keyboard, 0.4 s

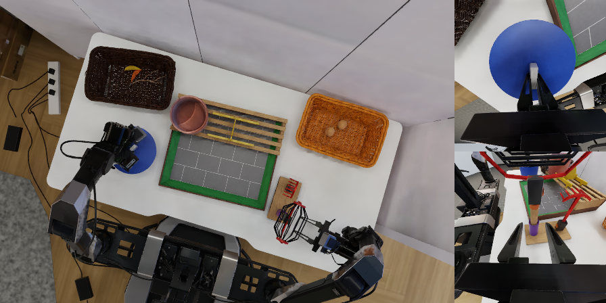R 247 1291 -202, -87 25 43, 45 1 90, 46. L -326 1300 48, 13 98 13, 69 0 -72, 12. Camera 1415, 0 100 4, 100 0 0

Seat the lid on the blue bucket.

L> f5 z28
